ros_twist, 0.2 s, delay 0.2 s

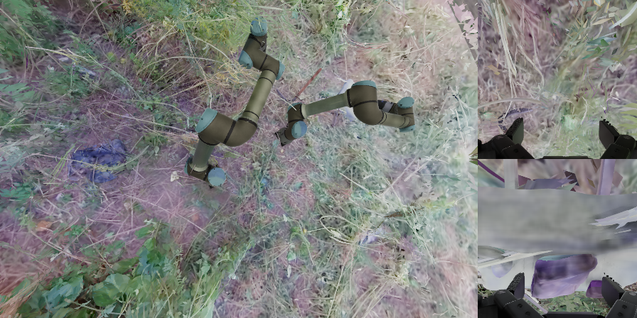R -34 -930 268, 71 29 -64, -37 93 0, 87. L 509 -220 357, 0 -41 -91, 100 0 0, 87. Camera 64 443 1243, -3 -26 -97, -48 -84 24

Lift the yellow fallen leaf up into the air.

right_twist: {linear: {x: -0.008, y: -0.002, z: 0.056}, angular: {x: 0.00, y: 0.00, z: 0.00}}
right_gripper: {position: 0.088}
left_twist: {linear: {x: 0.000, y: 0.000, z: 0.000}, angular: {x: 0.00, y: 0.00, z: 0.00}}
left_gripper: {position: 0.088}
